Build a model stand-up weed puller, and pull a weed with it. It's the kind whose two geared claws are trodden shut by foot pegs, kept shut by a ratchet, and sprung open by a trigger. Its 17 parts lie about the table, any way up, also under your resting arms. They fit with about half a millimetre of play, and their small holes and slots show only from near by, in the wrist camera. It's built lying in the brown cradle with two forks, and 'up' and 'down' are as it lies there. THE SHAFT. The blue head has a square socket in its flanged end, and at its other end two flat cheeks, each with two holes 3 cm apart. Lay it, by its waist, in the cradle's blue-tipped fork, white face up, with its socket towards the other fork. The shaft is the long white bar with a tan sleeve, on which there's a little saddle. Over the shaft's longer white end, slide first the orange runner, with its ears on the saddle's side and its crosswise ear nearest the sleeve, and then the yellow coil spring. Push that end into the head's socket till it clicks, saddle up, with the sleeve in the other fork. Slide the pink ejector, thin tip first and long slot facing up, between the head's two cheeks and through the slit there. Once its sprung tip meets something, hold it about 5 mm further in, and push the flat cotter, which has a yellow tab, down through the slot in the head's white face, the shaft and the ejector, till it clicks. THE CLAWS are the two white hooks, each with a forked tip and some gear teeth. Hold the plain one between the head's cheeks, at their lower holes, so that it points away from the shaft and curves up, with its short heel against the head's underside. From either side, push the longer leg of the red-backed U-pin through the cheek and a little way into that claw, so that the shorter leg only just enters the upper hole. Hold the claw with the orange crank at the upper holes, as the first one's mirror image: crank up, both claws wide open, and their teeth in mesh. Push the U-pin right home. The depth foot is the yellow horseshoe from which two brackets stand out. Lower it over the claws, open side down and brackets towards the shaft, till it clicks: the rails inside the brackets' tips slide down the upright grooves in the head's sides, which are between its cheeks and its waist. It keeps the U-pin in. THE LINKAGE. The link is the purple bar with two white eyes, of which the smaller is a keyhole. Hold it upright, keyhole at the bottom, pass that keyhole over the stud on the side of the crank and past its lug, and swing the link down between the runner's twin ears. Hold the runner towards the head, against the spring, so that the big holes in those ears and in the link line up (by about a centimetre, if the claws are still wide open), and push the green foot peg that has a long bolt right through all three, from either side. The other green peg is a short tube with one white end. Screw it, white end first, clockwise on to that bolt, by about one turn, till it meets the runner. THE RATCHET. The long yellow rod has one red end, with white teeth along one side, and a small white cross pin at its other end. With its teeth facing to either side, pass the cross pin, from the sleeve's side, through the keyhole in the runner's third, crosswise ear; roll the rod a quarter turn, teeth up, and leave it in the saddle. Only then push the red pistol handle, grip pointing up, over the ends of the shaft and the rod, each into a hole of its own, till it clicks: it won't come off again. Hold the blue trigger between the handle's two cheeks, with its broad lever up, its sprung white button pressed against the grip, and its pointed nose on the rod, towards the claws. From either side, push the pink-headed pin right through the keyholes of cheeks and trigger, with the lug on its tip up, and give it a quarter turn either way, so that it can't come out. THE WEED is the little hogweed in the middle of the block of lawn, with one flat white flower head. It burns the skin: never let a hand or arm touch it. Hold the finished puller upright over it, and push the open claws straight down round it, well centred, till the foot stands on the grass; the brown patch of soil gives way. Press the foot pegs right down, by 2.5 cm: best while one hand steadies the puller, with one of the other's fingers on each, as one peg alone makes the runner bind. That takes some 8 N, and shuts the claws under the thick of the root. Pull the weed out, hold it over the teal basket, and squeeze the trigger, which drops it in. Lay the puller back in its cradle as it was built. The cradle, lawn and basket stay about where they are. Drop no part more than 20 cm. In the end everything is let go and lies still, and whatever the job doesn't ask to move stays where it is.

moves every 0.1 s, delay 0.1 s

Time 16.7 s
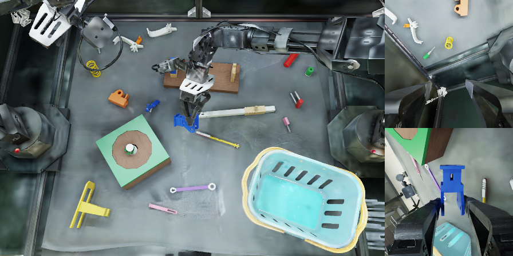C572 R494692317478574436537567564028 L426658358475594524553492585052

R503481485482514501490 L520496502505519511500
R503481485482515501490 L521495500505519511500
R503481485482515501490 L522494500505519511500
R503481486482515501490 L523494499506520511500
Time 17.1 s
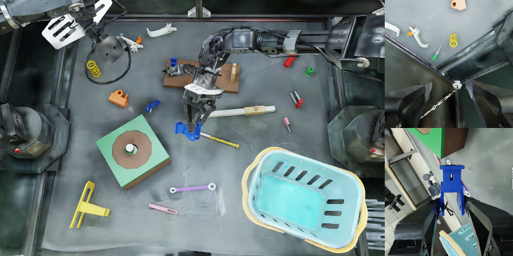C572 R495689311468558425546578542028 L433658358469588535572498570052

R503482486482514501490 L524494498506520511500
R504483486482514501490 L525494496506519510500
R504483485482514502490 L525493495506519510500
R503484484483513502490 L524493493506517510500
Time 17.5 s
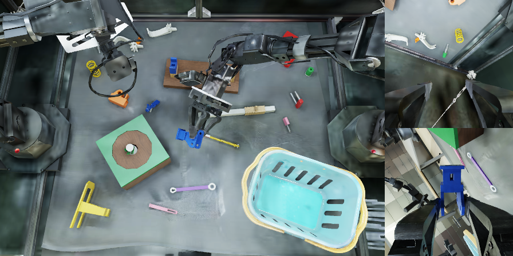C572 R496686306455542421552584515028 L441658357467582547586506551052

R503485485485511501490 L522493493506515508500
R503487486488509501490 L518493494505512507500
R503489489491507501490 L514493495504510505500
R503490492493505501490 L511493496504508504500
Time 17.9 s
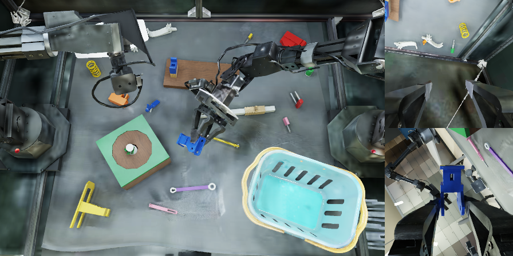C572 R497684301445528421552585493028 L448658354467575557593513535052

R503492493494504501490 L509493496504507503500
R503492493495503502490 L508493495503506502500
R503492493495503502490 L507493496503506502500
R503492493495503501490 L508493496503506502500
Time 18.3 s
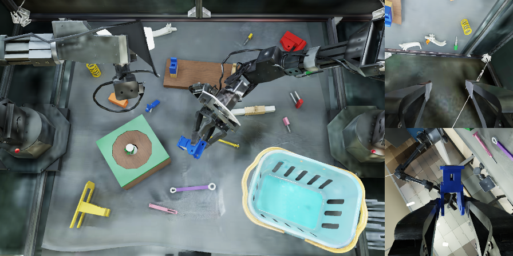C572 R498683299441522423552584484028 L451658353469572562594517528052

R504493494496503501490 L507493496503505502500
R504494496498502501490 L504494497502503501500
R503495498 L501494498
R502495499 L500494500
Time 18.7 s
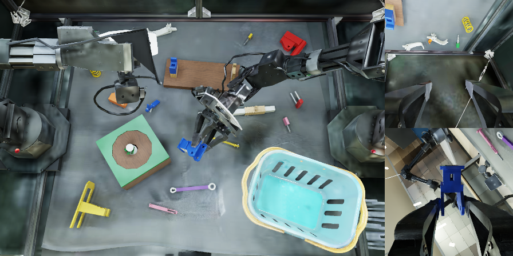C572 R498682298438519424552583479028 L453658352469570564595519525052

R502496499 L500494500
R503496498 L500494500
R503496498 L500494500
R502496498 L500494500
R502496498 L500494500
R503496499 L499495499
R503496499 L499496499
R502496499 L499495499
R503496499 L499495499
R503496499 L499496499
R503497499 L500495499
R503497499 L499495499
R503496499 L499496499
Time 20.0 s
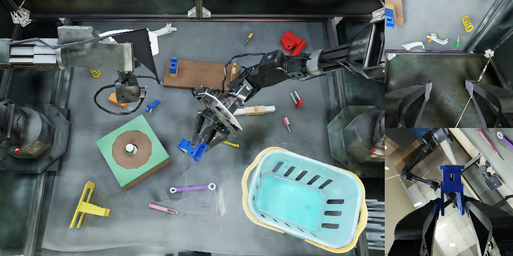C572 R498682298438519424551583479028 L453657352469570565595519524052

R501497499 L499496499
R501497500 L500495499
L499496499
L499496499
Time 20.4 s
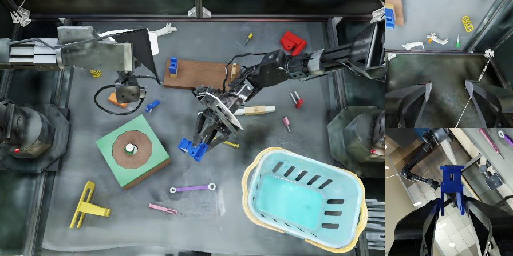C572 R499681297438519424551584479028 L453657352469570565595519524052

L499496499
L499496499
L499496499
L499495499
L499496499
L499497500
hold
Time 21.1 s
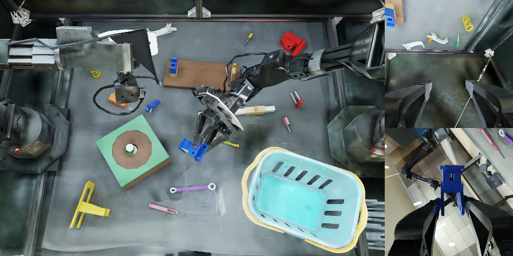C572 R499681297438518424551584479028 L453657352470570565595519524052

L500498500
L510497494502507503500
L520496489505513507500
L528497483507517510500
L530498480508518511500
L529498479508518511500
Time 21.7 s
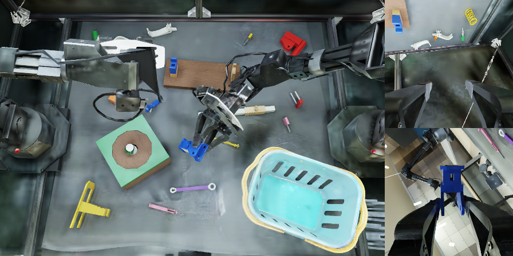C572 R499681297438518424551584479028 L459656348475563573596526510052

L529498477509518511500
L529497475509517511500
L529497473510517511500
L528497471510517511500
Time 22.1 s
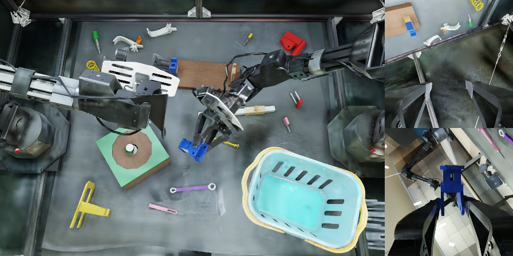C572 R499681297438518424551584479028 L468655339485552584592539492052

L527497469510517510500
L518497479507510506500
L516498478507510506500
L519497474509512508500
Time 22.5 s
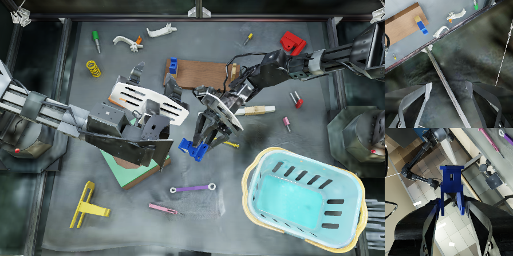C572 R499681297438519424551584479028 L476655330496543590585549481052

L515498478507510506500
L515498473508511506500
L516497471509512507500
L514498476508510505500
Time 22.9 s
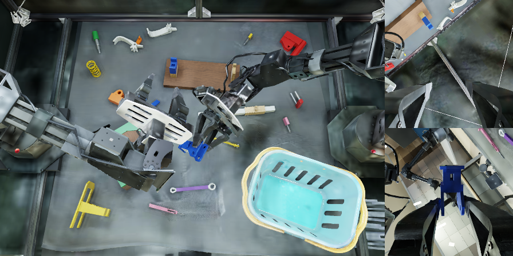C572 R499681297438519424551584479028 L481654321505534594577558474052

L513498471508511505500
L513497468510511506500
L512498471509510505500
L510498468509510505500
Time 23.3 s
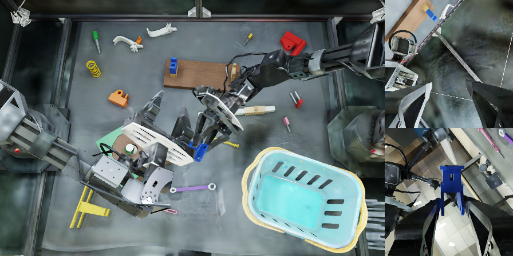C572 R499681297438519424551584479028 L485654311516525595569566471052

L511498465509511505500
L509498468509510505500
L507498465509511505500
L507497463510511504500
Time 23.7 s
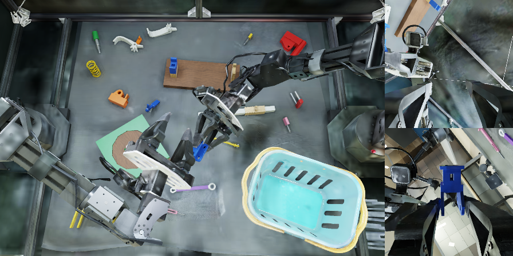C572 R499681297438519424551584479028 L488654300528517595561573469052

L506498464510510504500
L504504463510510503500
L502510464510510503500
L502513464510510503500
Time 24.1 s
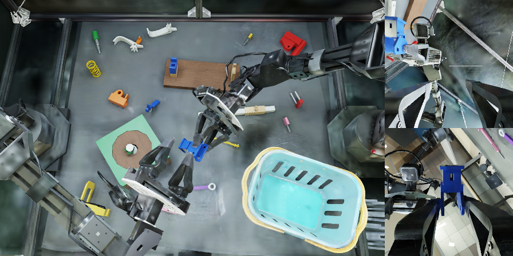C572 R499681297438519424551584479028 L490655287539508592553579471052

L501524476507506503500
L500533487504504502500
L500539494503502501500
L499529498
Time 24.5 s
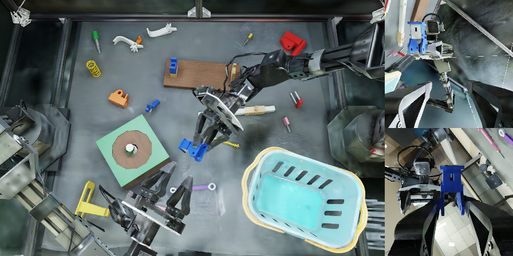C572 R499681297438519424551584479028 L490663279546503589550582472052

L499529500
L499531501
L498532502
L498527502
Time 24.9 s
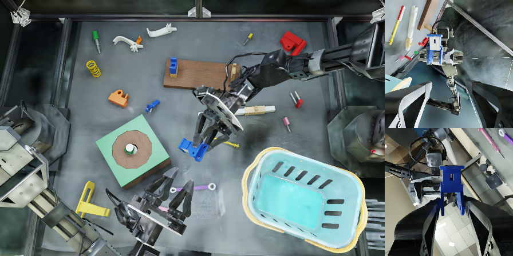C572 R499681297438519424551584479028 L490674278546502589549582472052

L498521502
L500515505
L501511508
L502508511
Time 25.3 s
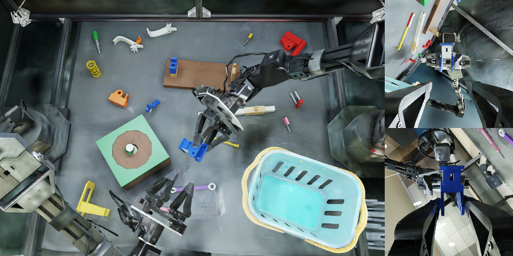C572 R499681297438519424551584479028 L490680278547502588549583472052

L502506512
L503506513
L503506513
L503505513
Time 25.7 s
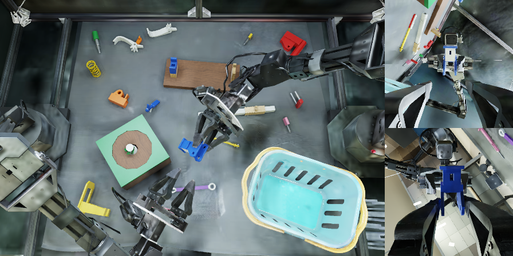C572 R499681297438519424551584479028 L491682280547502588549583472052

L501504510
L500502508
L500501507
L499501506
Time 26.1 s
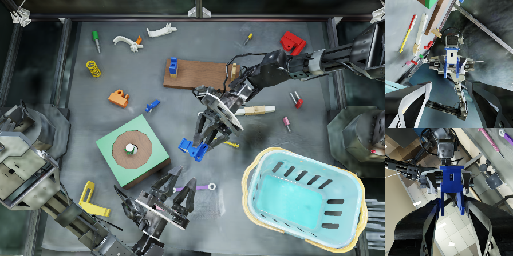C572 R499681297438519424551584479028 L492683281547502588549583472052

L499501506
L499501506
L500501506
L500501506
L500500505
L499501504
L499501504
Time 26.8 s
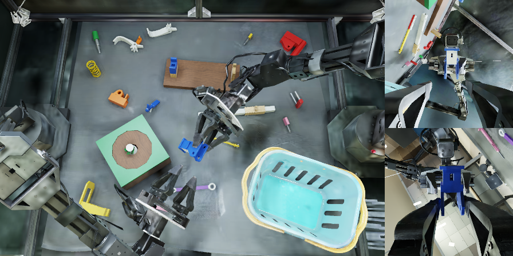C572 R499681297438519424551584479028 L492683282547502588549583472052

L499501504
L500500504
L500500504
L500500503
L500500503
L500500503
L499500503
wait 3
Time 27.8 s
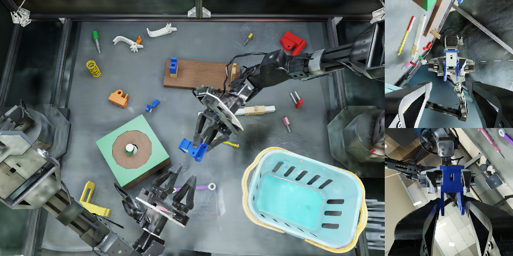C572 R499681297438519424551584479028 L492684283547502588548583473052

hold
L504499508
L507499515
L507499514
L506497513500500500500
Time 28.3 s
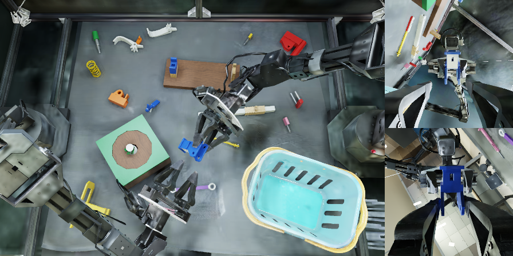C572 R499681297438519424551584479028 L493685286547501589548584474052

L505496509
L504495506
L504495506
L503495506
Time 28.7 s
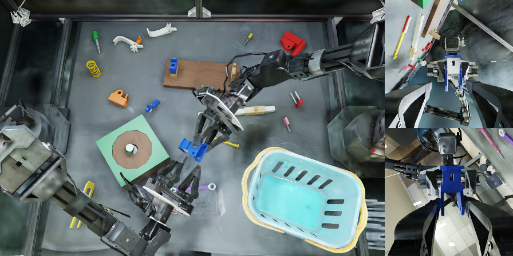C572 R499681297438519424551584479028 L495685290547501588547584474052

L503495506
L503495507
L504495507
L504495507
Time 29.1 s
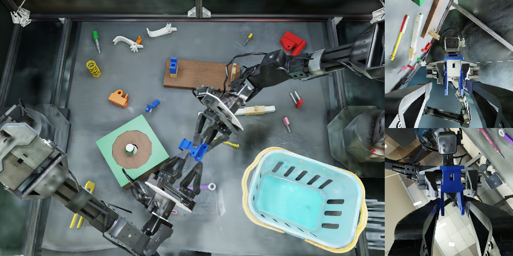C572 R499681297438519424551584479028 L496685292547501588547584474052

L503495505
L502495502
L500494500
L500495499
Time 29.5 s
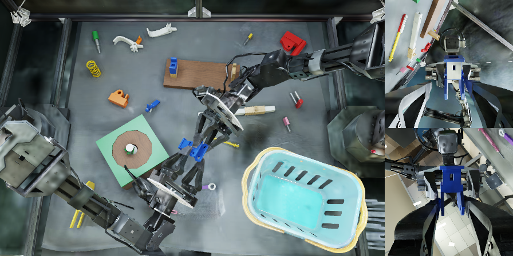C572 R499681297438519424551584479028 L497685294547501589547584474052

L500495499
L500495499
L500495499
L500495499
L500495499
L500495499
L500495499
L500495499
L500496499
L500498499
hold
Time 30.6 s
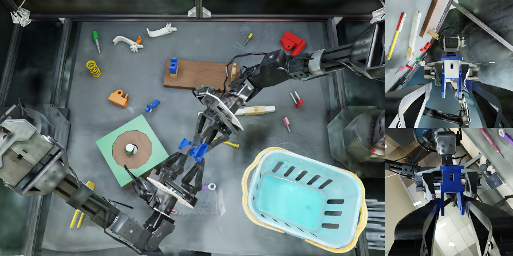C572 R499681297438519424551584479028 L497684294547501588548584474052

hold
L500500499500501500460
L500499499500500499460
L500500499500500500462
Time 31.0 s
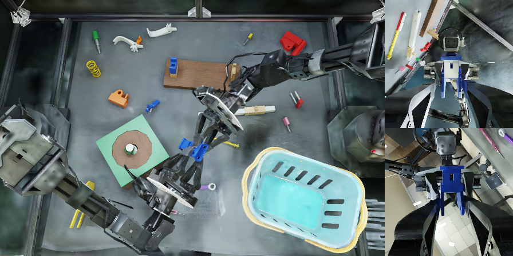C572 R499681297438519424551584480028 L497684294547501588548584474033

L501502498500501500473
R499498500 L501502498500501500473
L501502498500501500473
L500501498
L500501498
hold
L501502499
L501502499
L501501499
L501501499
L501502499
L501501498
L501501499
L501501499
L501501499
R499500500500500501514 L501501499
R499500500500500501509 L501501499
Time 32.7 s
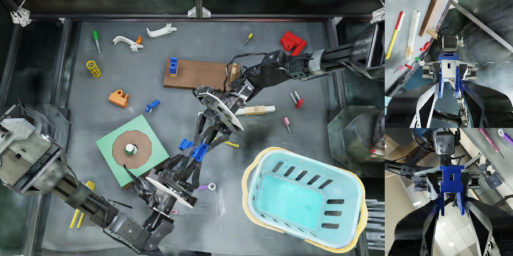C572 R499681297438519424551584479028 L496683294547501588549583474028

R499500500500500500507 L501502499
R501502499
R501502499
R501502499
R501502499
R501502499
R510499510
